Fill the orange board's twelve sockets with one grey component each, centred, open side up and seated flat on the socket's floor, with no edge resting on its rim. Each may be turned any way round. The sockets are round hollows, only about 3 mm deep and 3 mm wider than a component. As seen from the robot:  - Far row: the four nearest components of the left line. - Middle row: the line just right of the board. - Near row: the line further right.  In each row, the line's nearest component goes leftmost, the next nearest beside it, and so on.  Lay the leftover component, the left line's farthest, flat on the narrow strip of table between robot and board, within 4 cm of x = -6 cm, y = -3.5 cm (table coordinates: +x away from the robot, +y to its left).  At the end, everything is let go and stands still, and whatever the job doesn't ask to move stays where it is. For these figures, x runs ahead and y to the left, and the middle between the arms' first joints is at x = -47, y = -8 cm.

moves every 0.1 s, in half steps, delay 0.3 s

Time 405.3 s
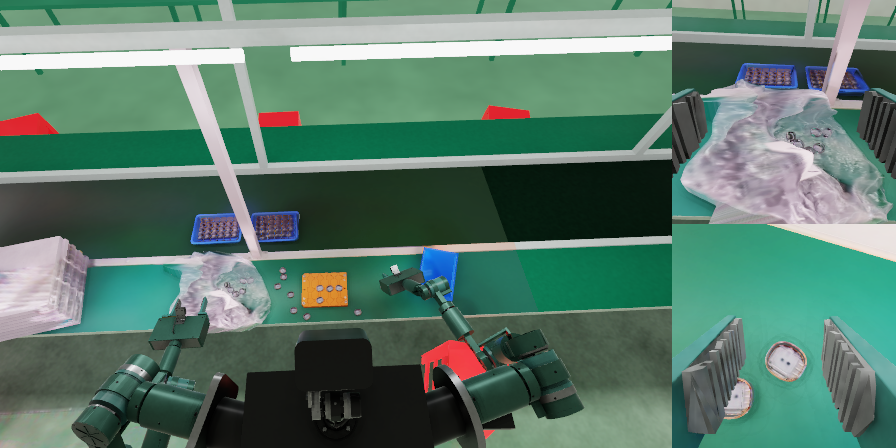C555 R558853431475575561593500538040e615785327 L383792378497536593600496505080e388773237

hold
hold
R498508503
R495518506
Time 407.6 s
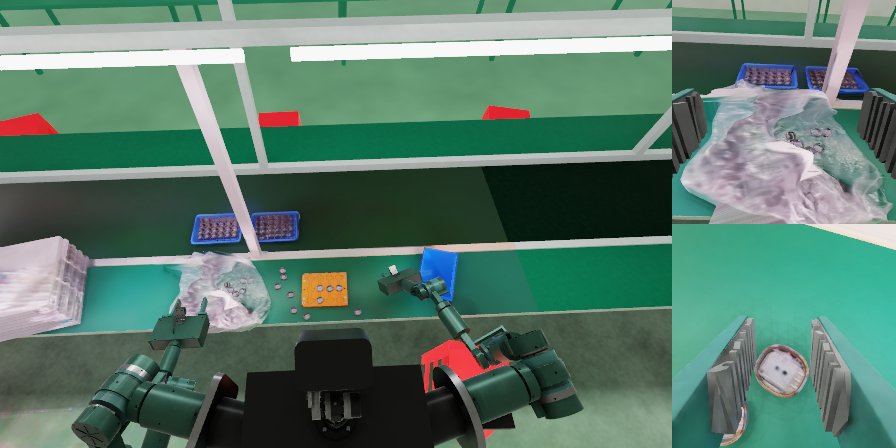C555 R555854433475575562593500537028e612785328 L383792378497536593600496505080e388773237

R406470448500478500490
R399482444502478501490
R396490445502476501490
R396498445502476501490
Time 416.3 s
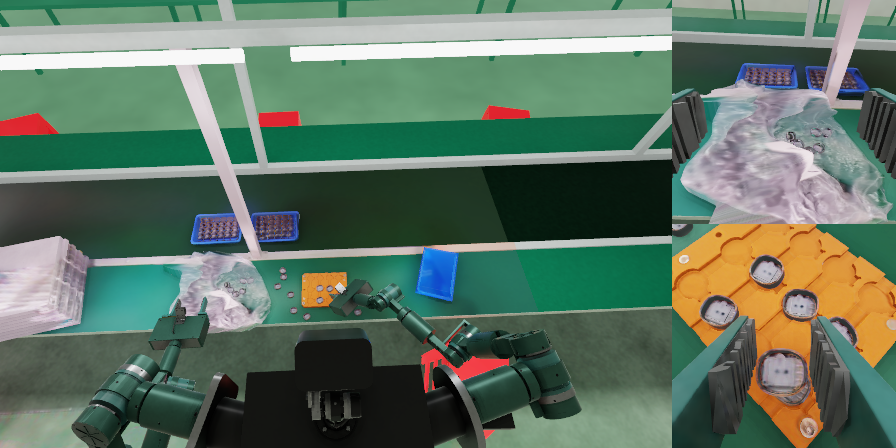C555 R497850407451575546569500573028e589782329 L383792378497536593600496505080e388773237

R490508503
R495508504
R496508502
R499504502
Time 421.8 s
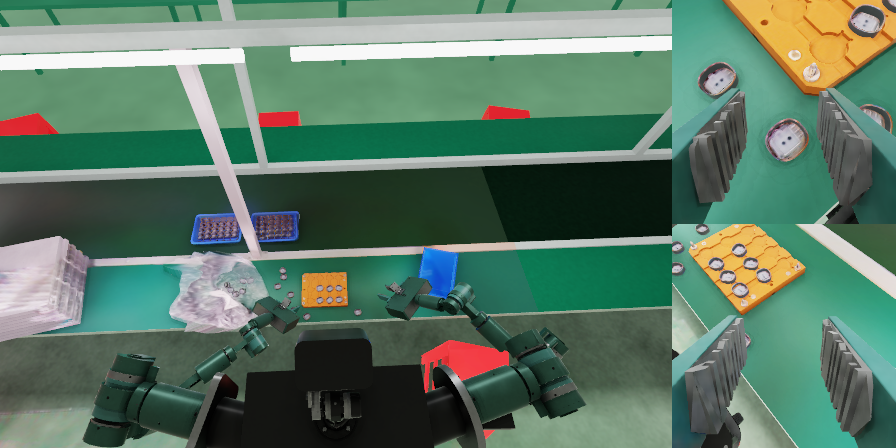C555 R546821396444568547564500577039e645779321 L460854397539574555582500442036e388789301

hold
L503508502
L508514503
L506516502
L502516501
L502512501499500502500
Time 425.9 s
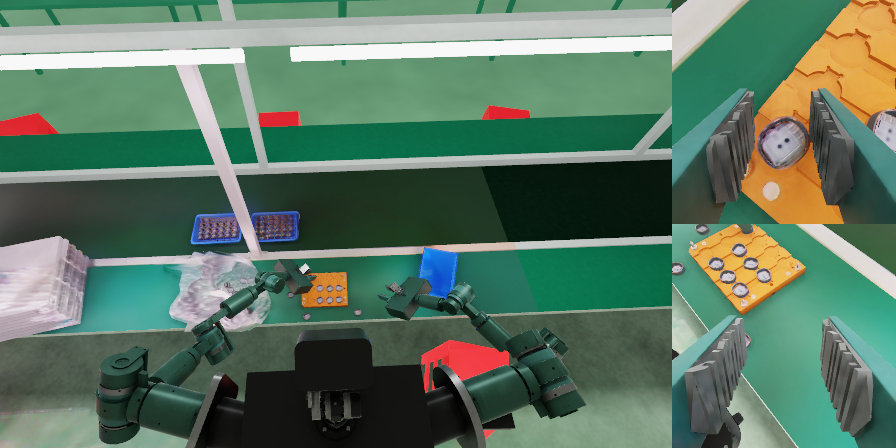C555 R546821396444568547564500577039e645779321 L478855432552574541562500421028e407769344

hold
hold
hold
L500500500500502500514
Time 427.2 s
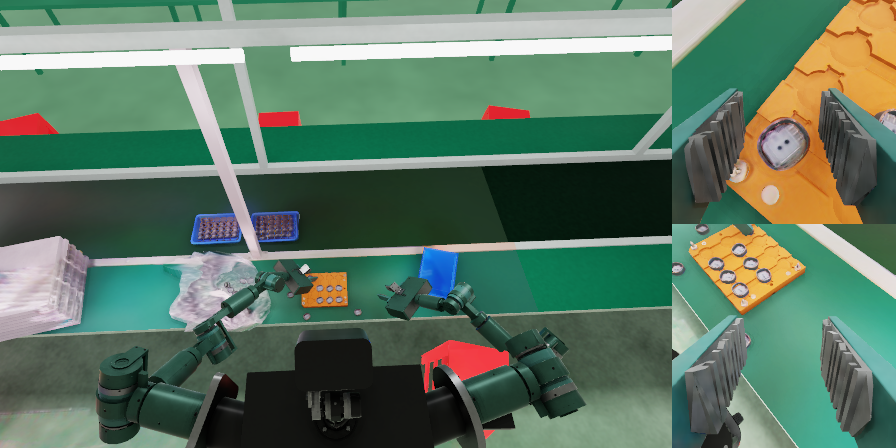C555 R546821396444568547564500577039e645779321 L479853431554574541562499421038e405771343

L446490458503472502500
L429492445501456498500
L420506433502452501500
L438518447500466503500
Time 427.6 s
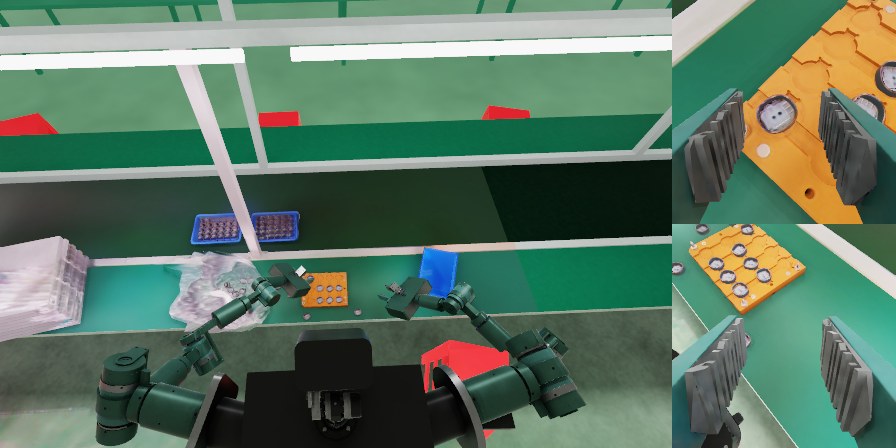C555 R546821396444568547564500577039e645779321 L472847426547573550574499432038e396778333

L458520463500482500500
L478520483500490500500
L494520498
L499514502499500502500
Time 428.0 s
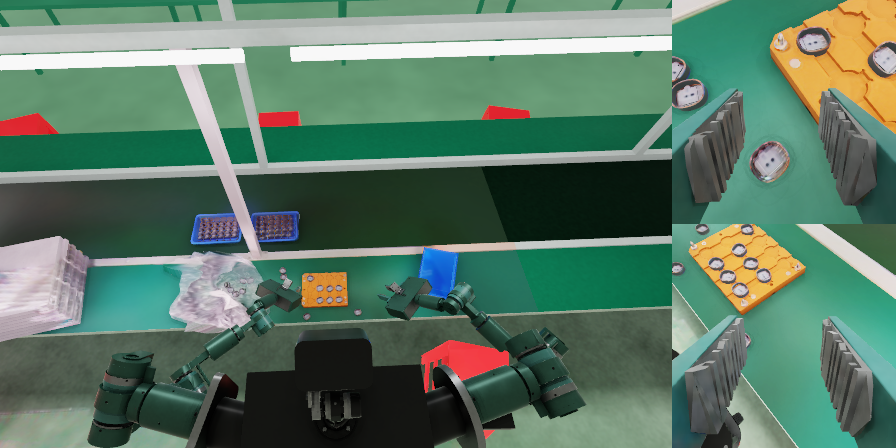C555 R546821396444568547564500577039e645779321 L458850415532573561589500454038e392786315

L502506504
L503502502
hold
hold
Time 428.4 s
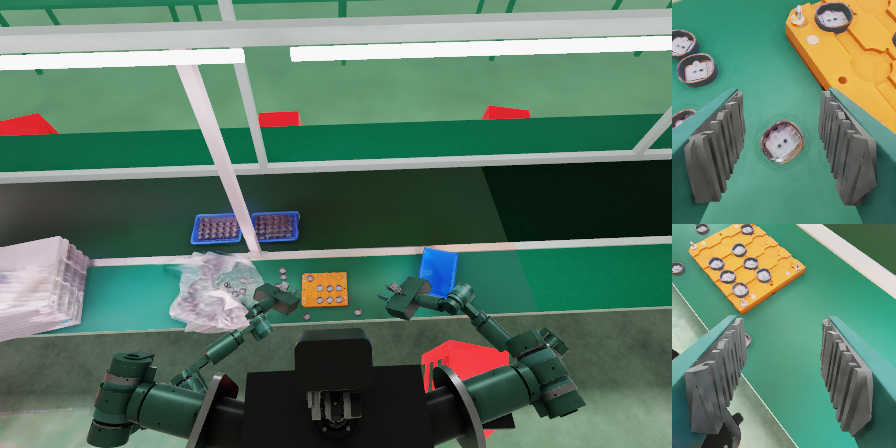C555 R546821396444568547564500577039e645779321 L456854415530574561589501455038e393787313

hold
L500508503
L502514504
L502516501
L502516501
L500512500497500500500
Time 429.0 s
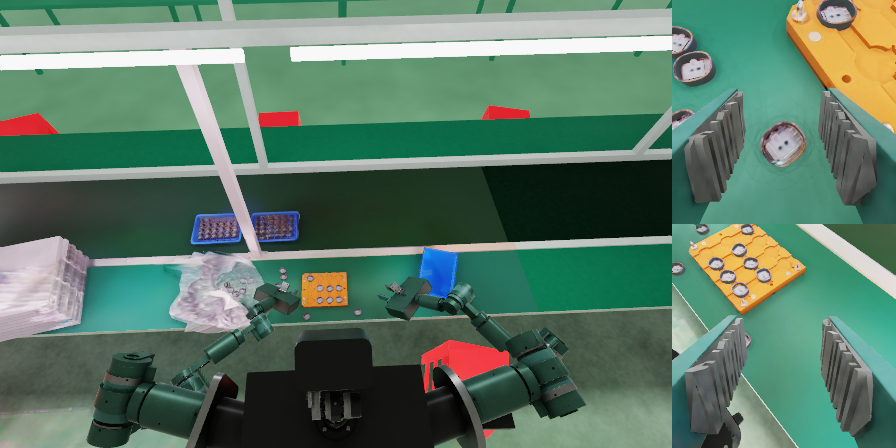C555 R546821396444568547564500577039e645779321 L457856415530574560589501455038e393787313

L500508500
L500504500
hold
hold
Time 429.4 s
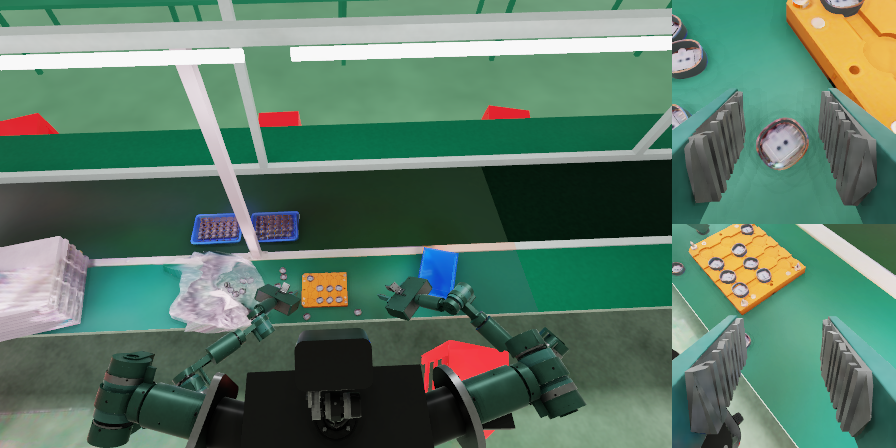C555 R546821396444568547564500577039e645779321 L457858416530574560590500455038e394786314

hold
L500500500500498500462
L499500502500498500462
L500500500500500500472
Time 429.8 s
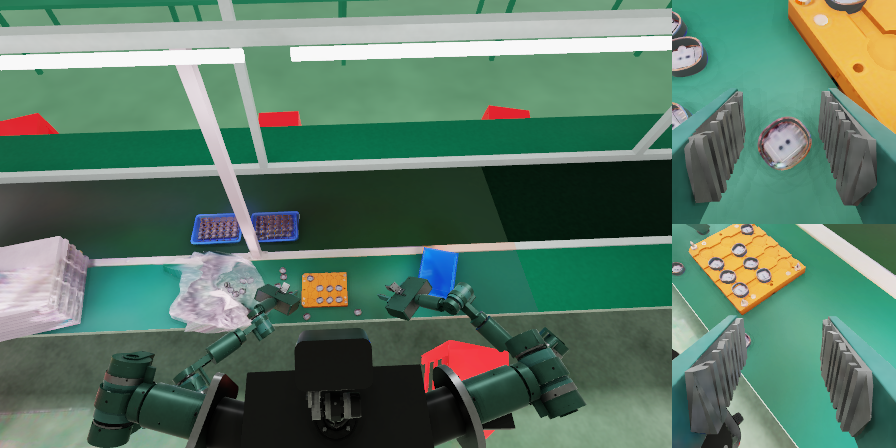C555 R546821396444568547564500577039e645779321 L457858416529575560590500455038e395786314

L500500500500500500473
L500500500500500500473
L500500500500500500473
L503484502
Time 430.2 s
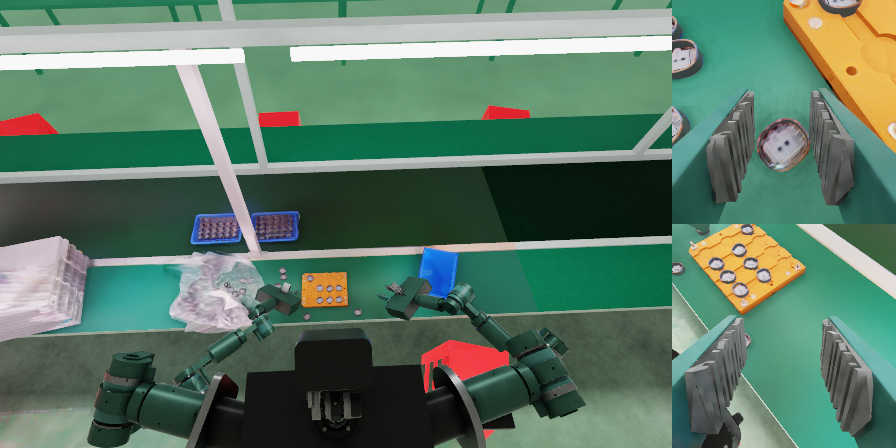C555 R546821396444568547564500577039e645779321 L458858415530574560590500456028e395786315

L506466505
L538462522500504500490
L571464539500508500490
L593474549501512498490
L603484557503514500490
L585494550501510498490
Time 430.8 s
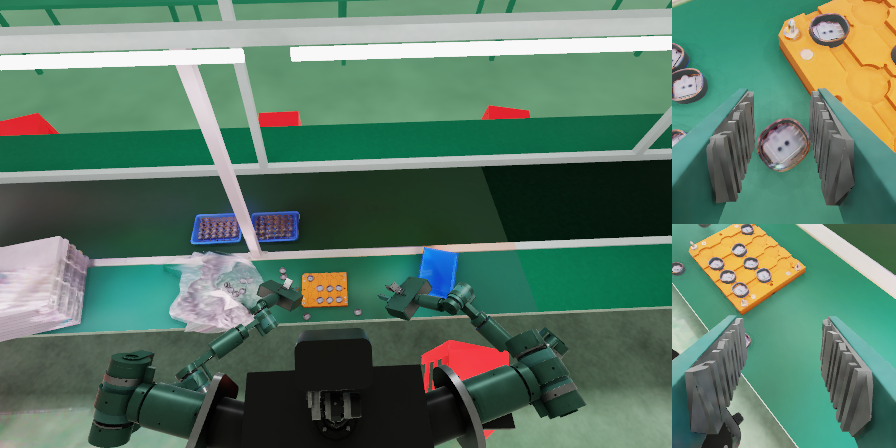C555 R546821396444568547564500577039e645779321 L465851420531574559588500453028e400784320

L563504539500506500490
L543502526
L523502516
L515506509
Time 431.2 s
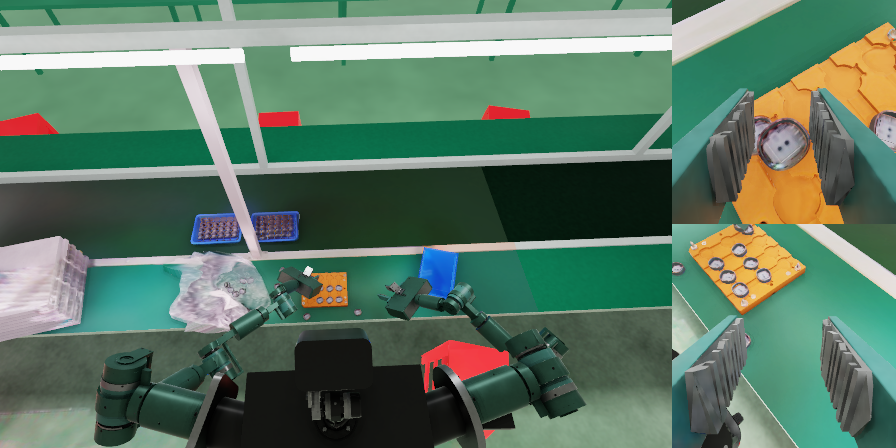C555 R546821396444568547564500577039e645779321 L482851430535574557585500447028e413777332

L511510509
L508508506
L505504504
hold
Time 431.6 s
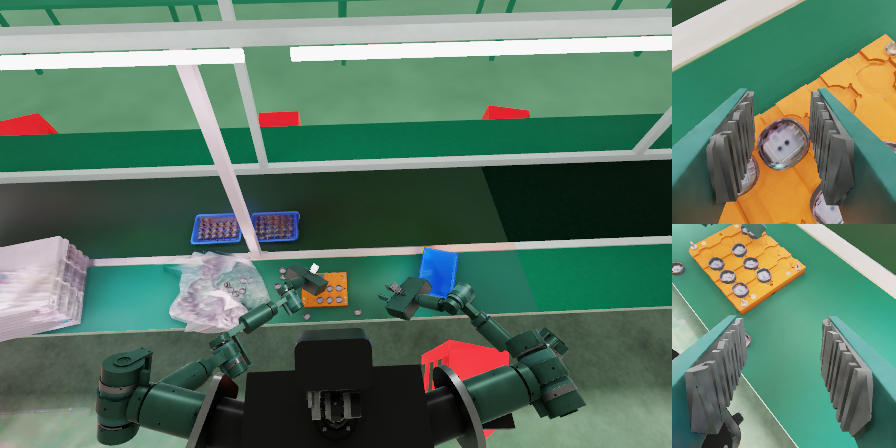C555 R546821396444568547564500577039e645779321 L486853432535574557584501446028e420773335

Le494496508
Le492498507
hold
hold
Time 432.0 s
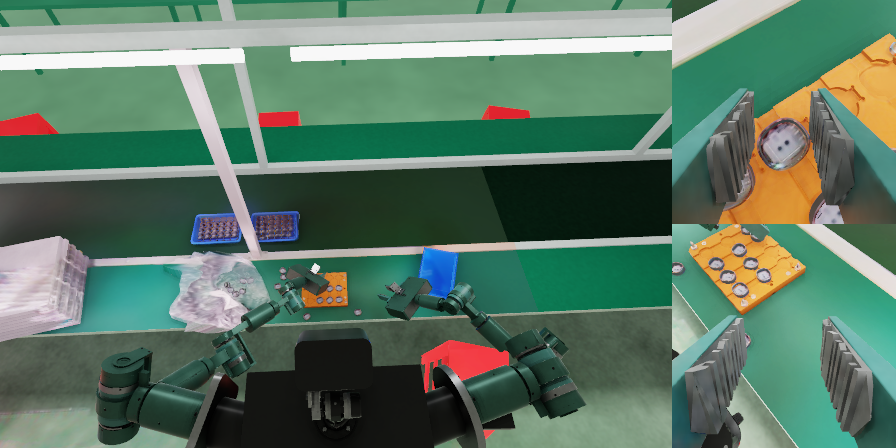C555 R546821396444568547564500577039e645779321 L488853432536574556584500446028e422771336

hold
hold
L500504503
L498508506
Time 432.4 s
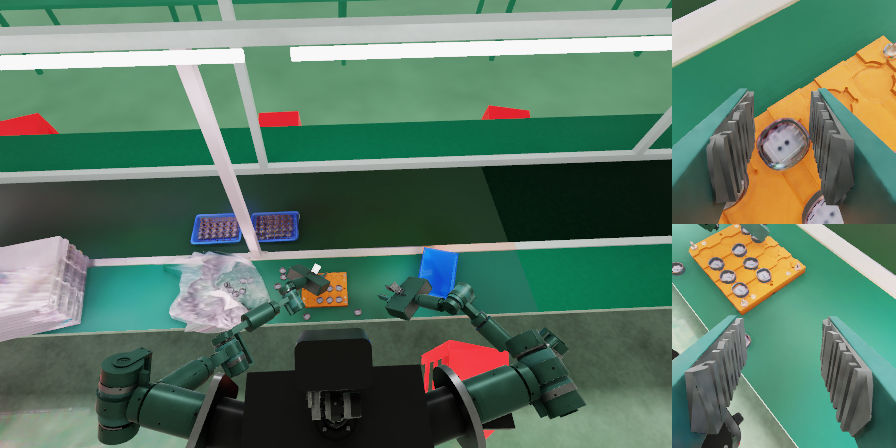C555 R546821396444568547564500577039e645779321 L488853432536574556584501446028e422771337

L499506504
L502504501
L501504498
L500506500
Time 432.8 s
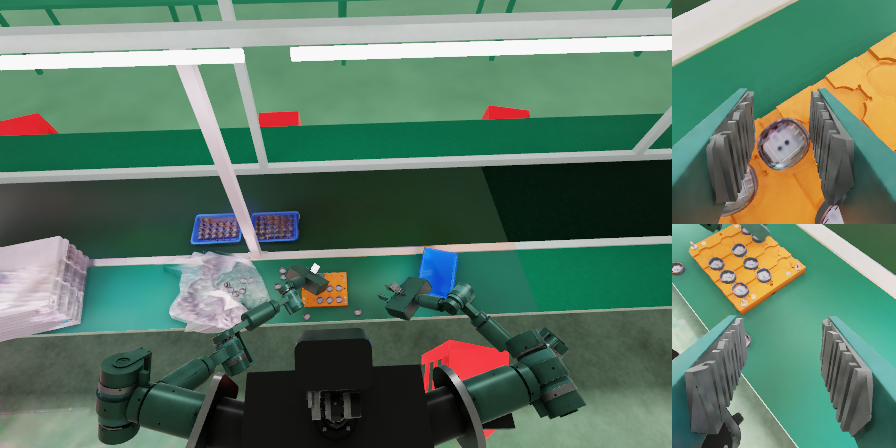C555 R546821396444568547564500577039e645779321 L486855434536574557584500446028e423770337

hold
hold
hold
hold
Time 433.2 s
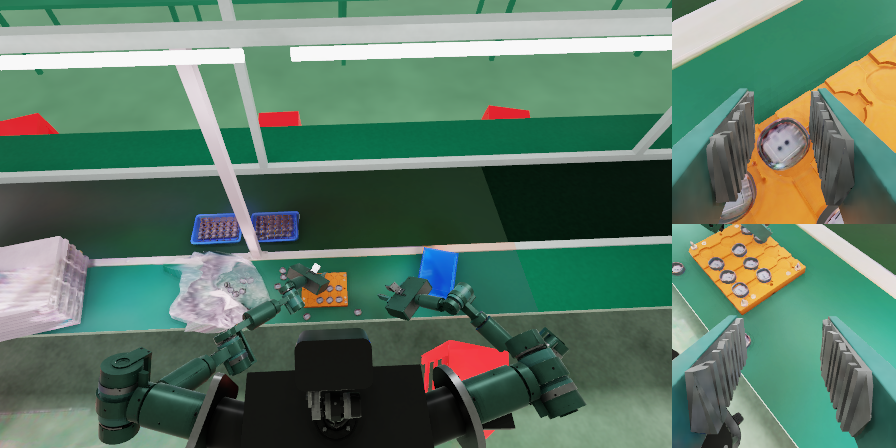C555 R546821396444568547564500577039e645779321 L487855434536574557584500446028e424769338

L500484497501504498490
L498468496501506498490
L494484498499502502490
L491504498498498503490
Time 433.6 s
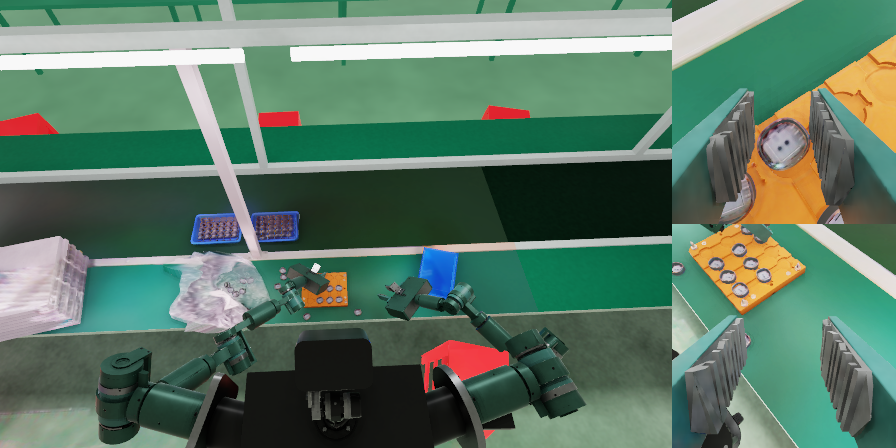C555 R546821396444568547564500577039e645779321 L488853433538573557583500444028e423770338

L496508502
L502506504
L502504501
hold
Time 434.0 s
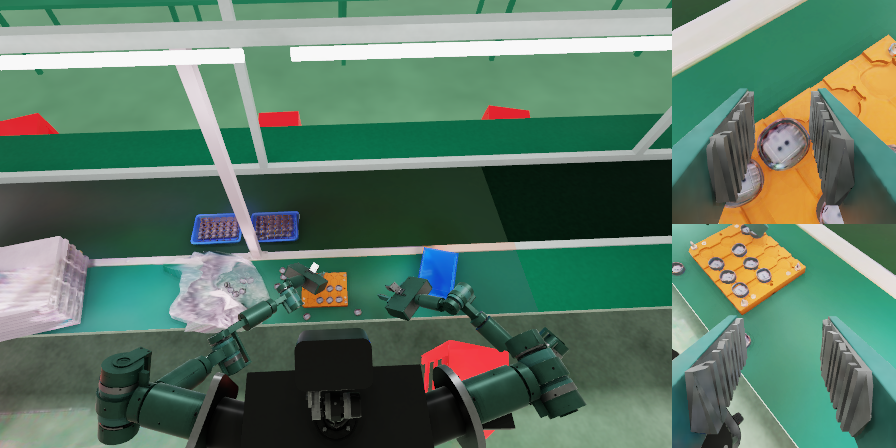C555 R546821396444568547564500577039e645779321 L486853433536575556583501445028e419771337

hold
hold
L503500502
L504502501
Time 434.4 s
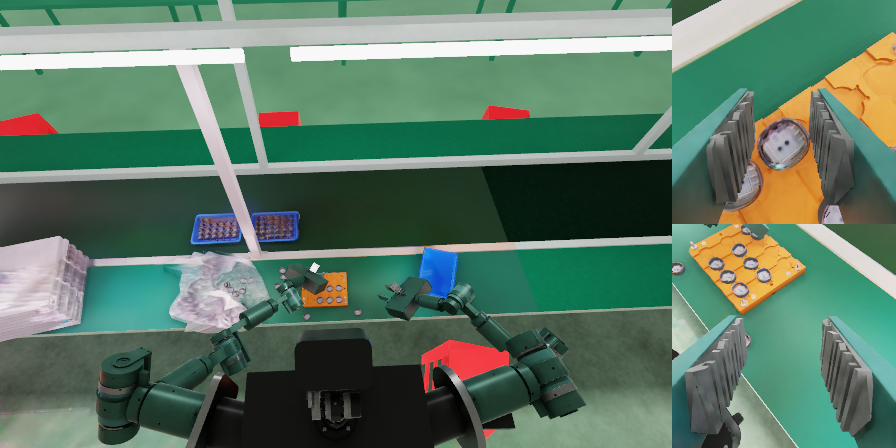C555 R546821396444568547564500577039e645779321 L486853433536575556583501445028e421771338

L504502501
L503502500
hold
L502500501499500502490
hold
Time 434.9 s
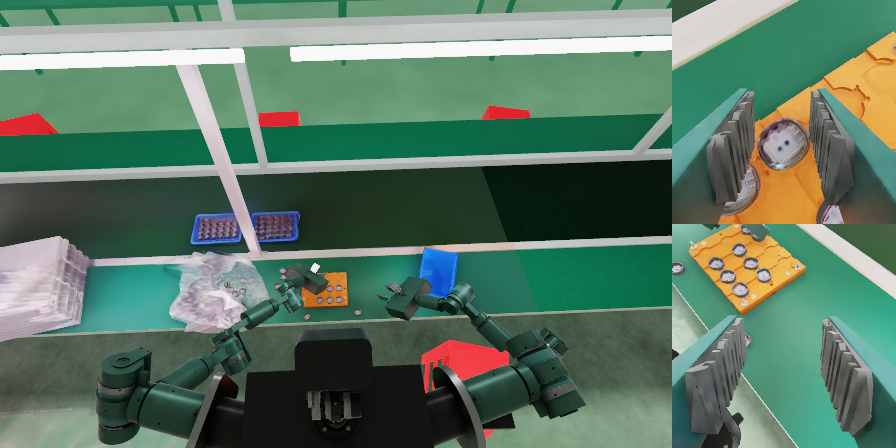C555 R546821396444568547564500577039e645779321 L486854433536575556583501445028e422770338

hold
hold
hold
L500504497497500500490
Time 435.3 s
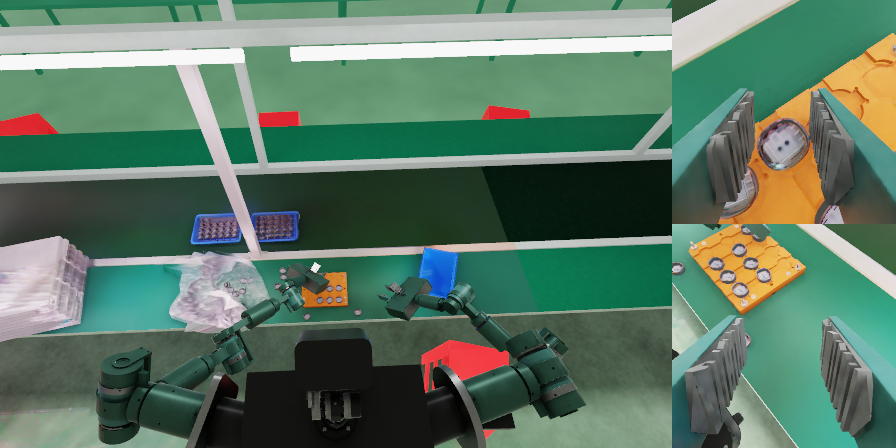C555 R546821396444568547564500577039e645779321 L487854434536575555583501445028e423770338

L503506492496502502490
L502506497
L500506500
L500504500
L500504500
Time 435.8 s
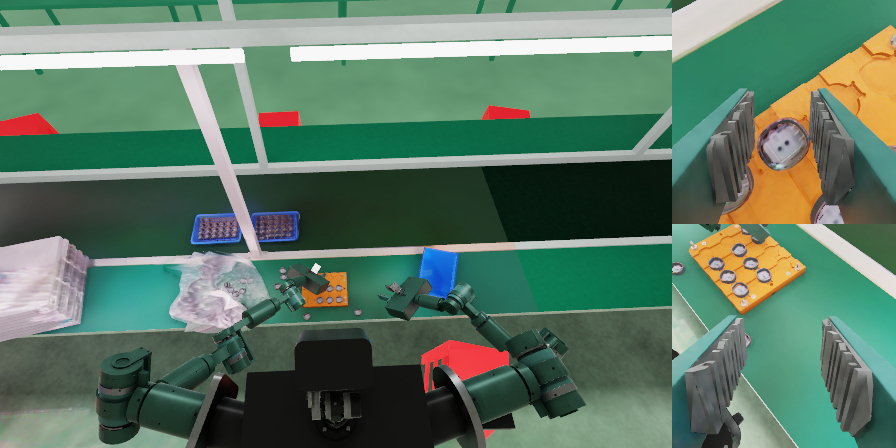C555 R546821396444568547564500577039e645779321 L487855433536576554583501444028e423769338

hold
hold
hold
hold
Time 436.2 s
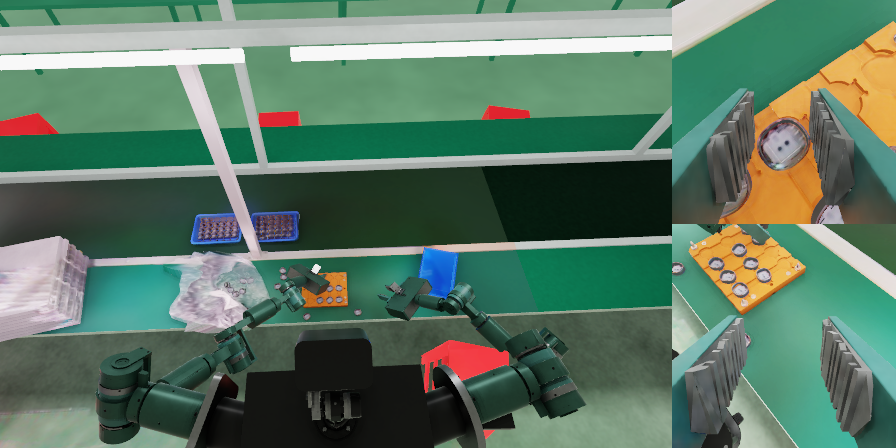C555 R546821396444568547564500577039e645779321 L487855433536576554583501444028e424769338

L500500500500500500514
L500500500500500500511
L500500500500500500508
hold
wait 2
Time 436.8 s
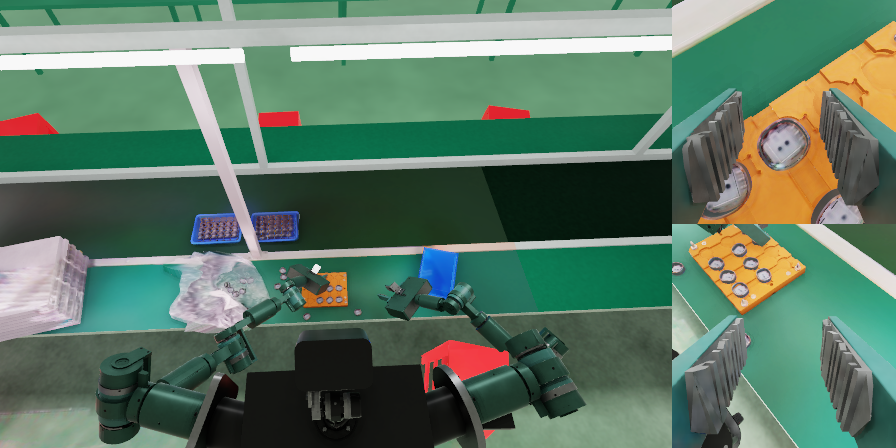C555 R546821396444568547564500577039e645779321 L487855433536576554583501444039e424769338

L494484498
L490468497
L446470488504492498500
L403476478505486496500
L380490473507482498500
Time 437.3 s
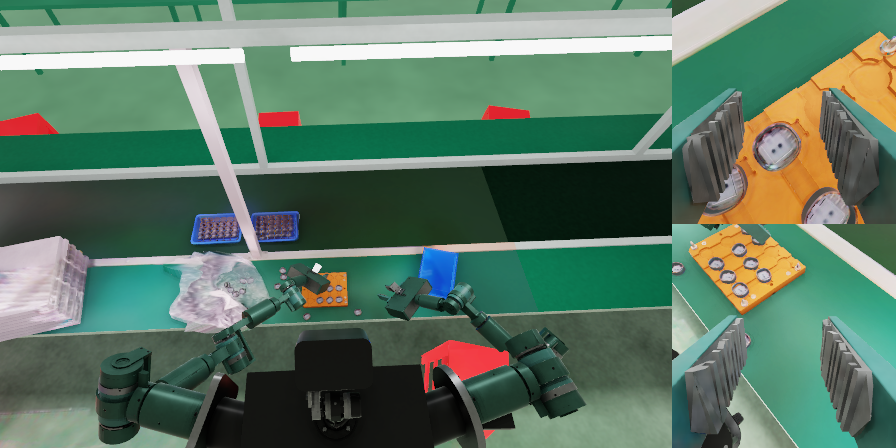C555 R546821396444568547564500577039e645779321 L487851432536576554582501443039e418772336

L375498469509476495500
L379506470511478496500
L382510472510482497500
L406518481506488499500
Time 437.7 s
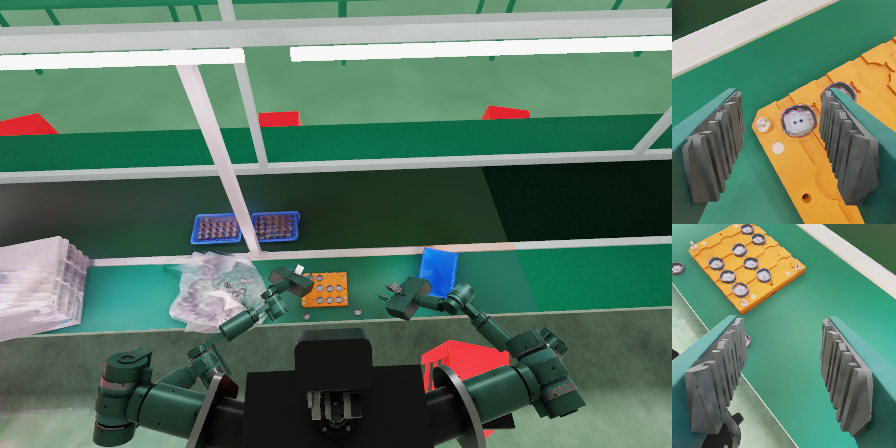C555 R546821396444568547564500577039e645779321 L465847428531571563590500456039e399781326

L433522489503492500500
L464522497
L486522502497498500500
L496514505
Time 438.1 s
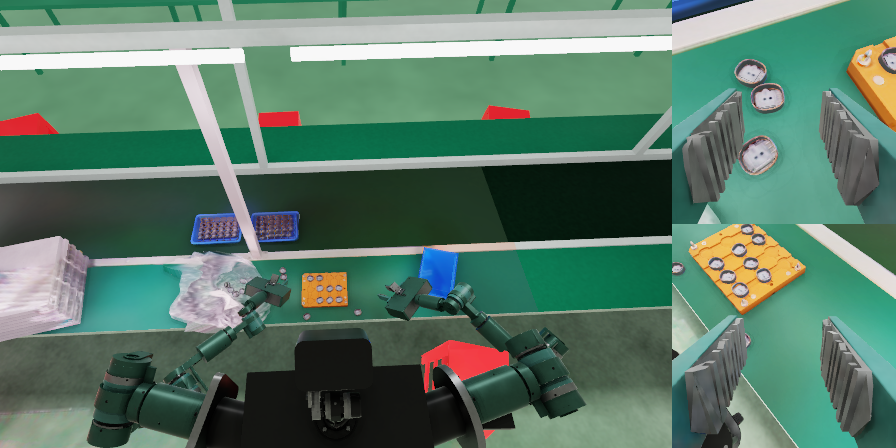C555 R546821396444568547564500577039e645779321 L444850424525567569594500465039e387786314

L501506506
L502502501
hold
hold
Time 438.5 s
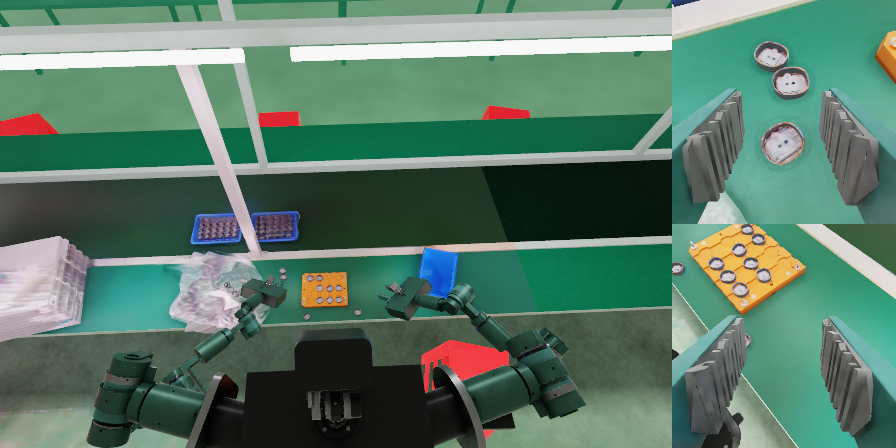C555 R546821396444568547564500577039e645779321 L442854424524568569594501466039e387786314

hold
L500508503
L499516504
L498516503
L499514502
L500512500
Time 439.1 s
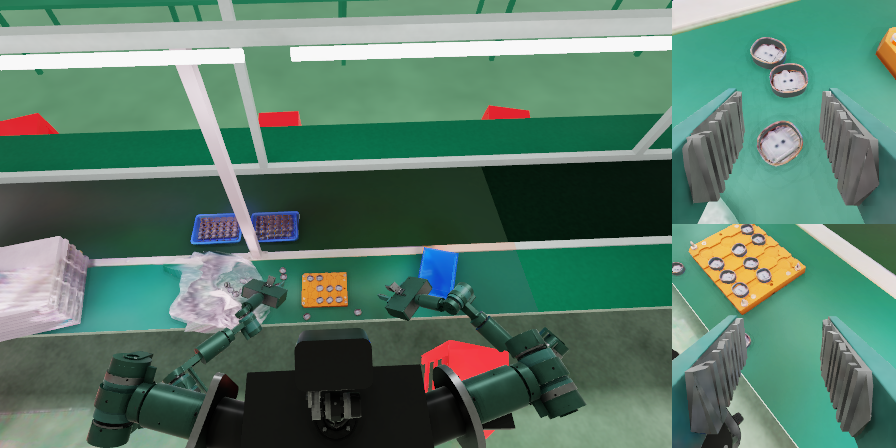C555 R546821396444568547564500577039e645779321 L442856424524568569594500466039e388786314

L500508500
L499504502
hold
hold
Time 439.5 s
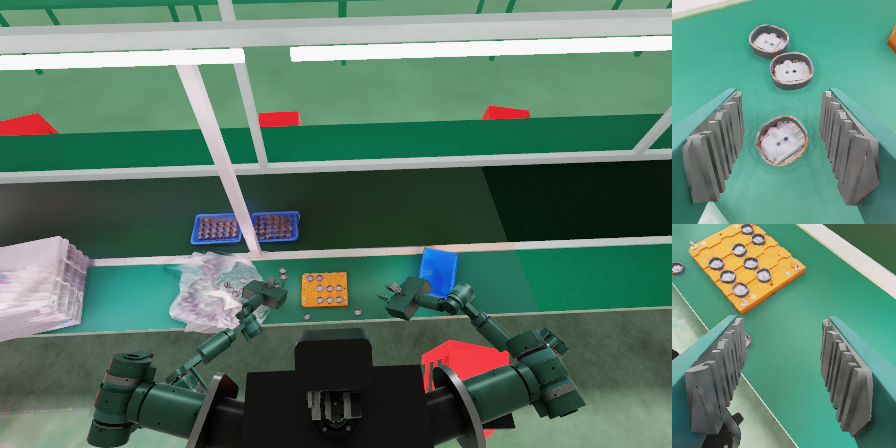C555 R546821396444568547564500577039e645779321 L442858425524568569594500466039e389786314

hold
L500500500500498500461
L500500500500498500461
L501500498499500502471
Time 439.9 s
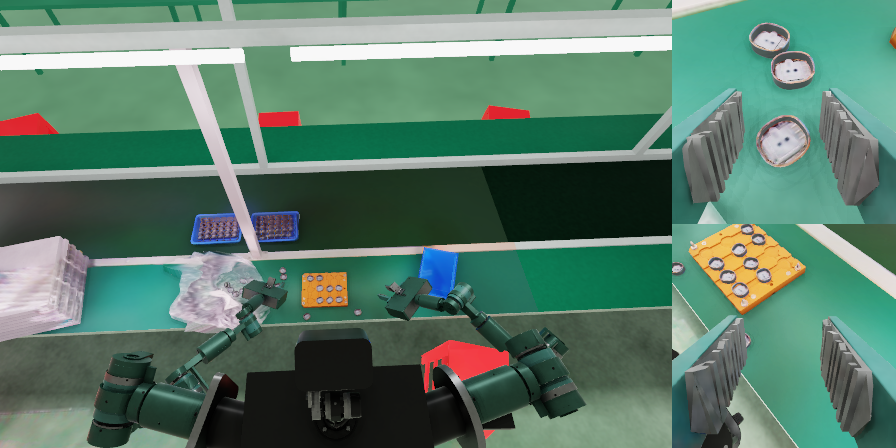C555 R546821396444568547564500577039e645779321 L442858425524568569594500466039e389786314

L500500500499500502473
L499500502500500500473
L502500501500500500473
L501484498
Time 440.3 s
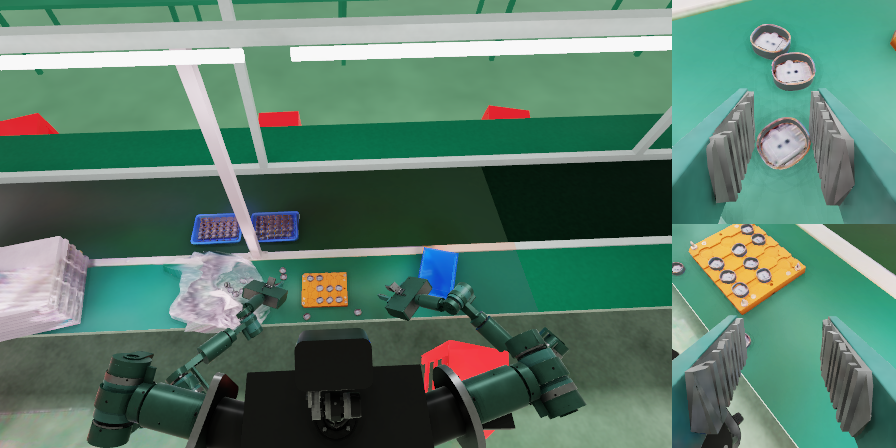C555 R546821396444568547564500577039e645779321 L442858425524568569594500467028e389786314

L501466498
L513452503
L524444506
L522462502
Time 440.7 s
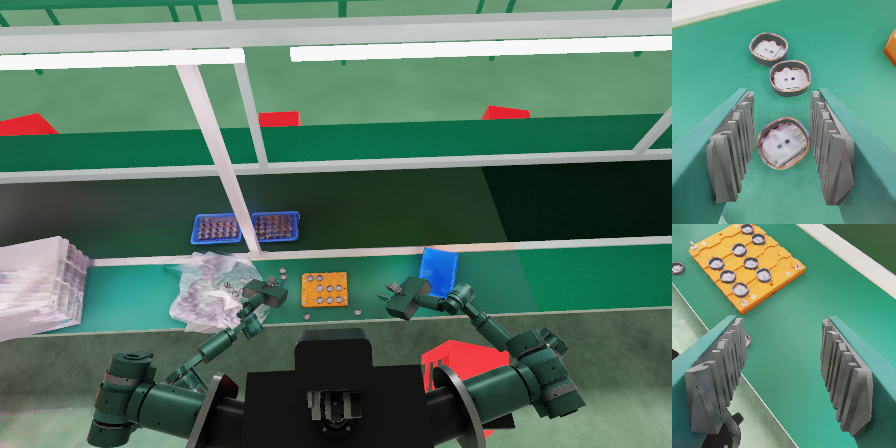C555 R546821396444568547564500577039e645779321 L443854425524568569594500467028e389786315

L518478503
L509492502
hold
hold
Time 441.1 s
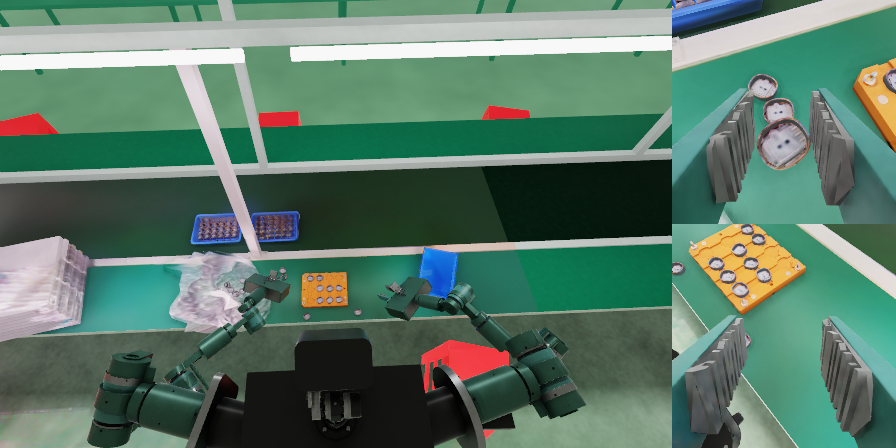C555 R546821396444568547564500577039e645779321 L446846426523568569595501467028e388786316

hold
L502500504e504500501
L505498516502502501490e517500508
L512496530503504502490e532498514
L522496540503506502490e547494521
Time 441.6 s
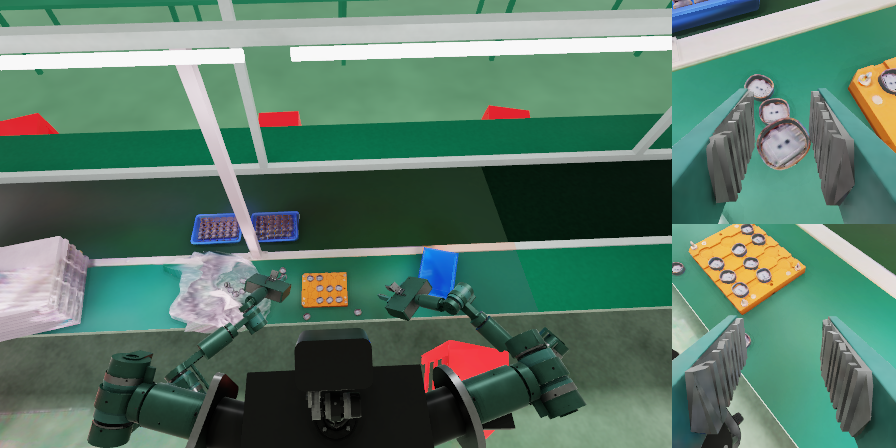C555 R546821396444568547564500577039e645779321 L447845426524568569594501467028e390785317

L535496543502508501490e562492525
L549498538499512502490e570488527
L565502530500514500490e576482529
L584506519498516499490e579478526
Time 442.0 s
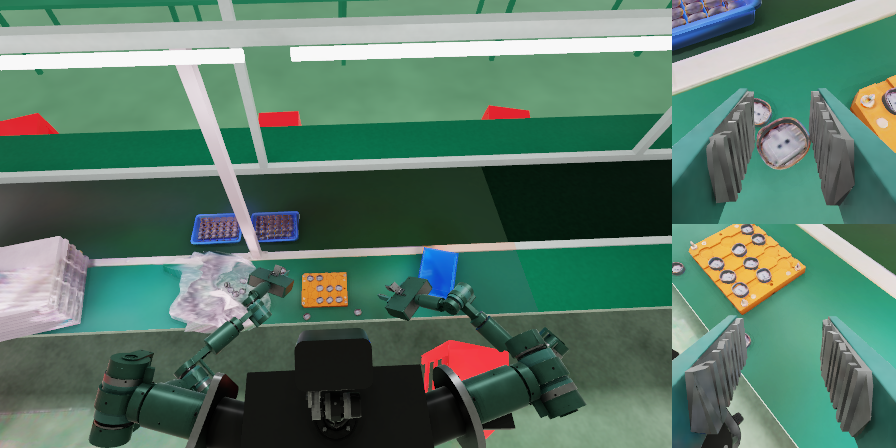C555 R546821396444568547564500577039e645779321 L451845434525568569593504462028e399784320

L598508505497520498490e580474524
L609506493498522496490e577472519
L614506480498522496490e570472514
L609504473498522496490e561472512
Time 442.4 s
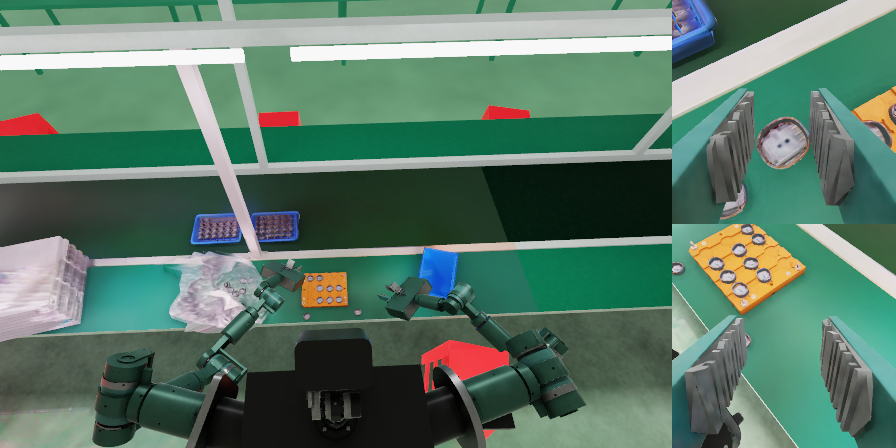C555 R546821396444568547564500577039e645779321 L467847438534569564587504450028e415780325

L596500471498520496490e549476508
L575498475500514497490e538482504
L547498481501508498490e523490500
L516500492e507496501
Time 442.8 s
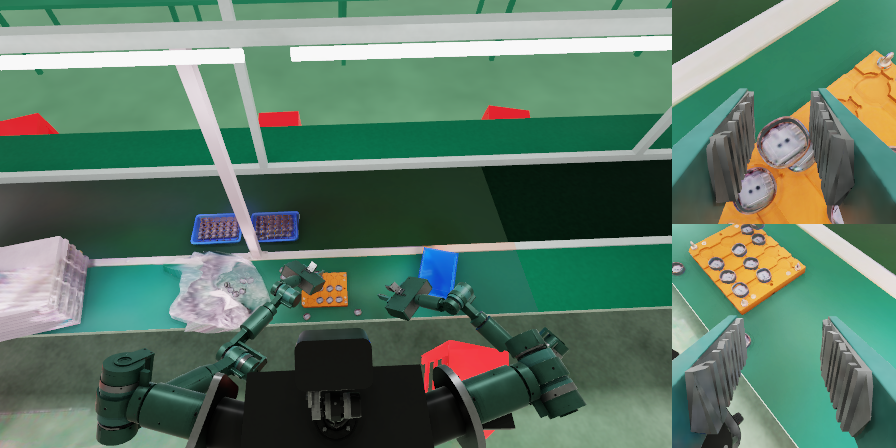C555 R546821396444568547564500577039e645779321 L490849432545569556577502436028e427775328

hold
hold
hold
hold
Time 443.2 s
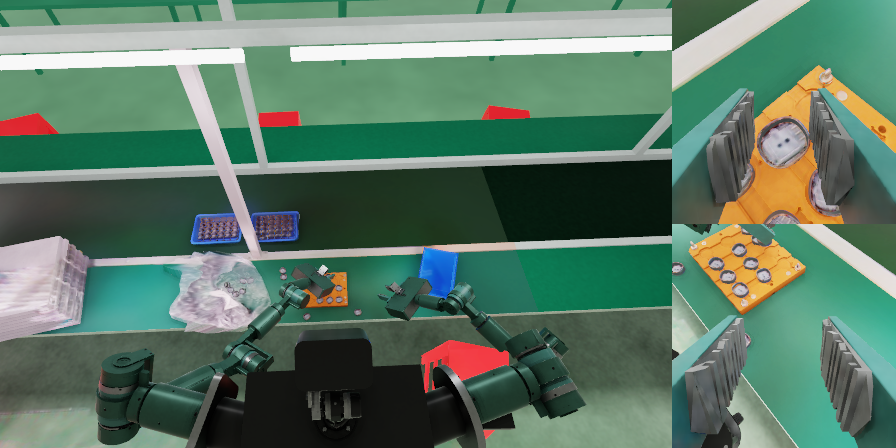C555 R546821396444568547564500577039e645779321 L497848430548568555575500434028e431773329

L502506504500504497490
L505512506501508496490
L505512506499512494490
L505510504501516493490
L504510505501506496490
L502508507498494499490
